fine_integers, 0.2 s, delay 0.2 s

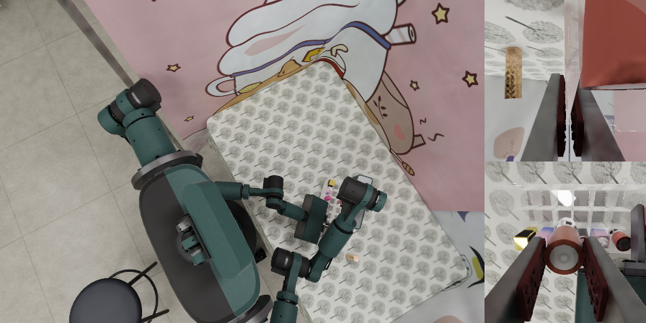R 440 -110 169, 8 4 -100, -72 -69 -9, 22. L 383 -174 74, 58 -62 -53, 73 68 0, 2. Camera 102 -17 1160, 10 19 -98, 88 -48 0
44035,-11038,16918,-28232,12094,-963,2170,38332,-17436,7371,8644,19932,-4758,224

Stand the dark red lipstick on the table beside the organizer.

43362,-19665,18709,-28675,12256,-712,1472,38420,-17240,7107,8572,20042,-4751,0
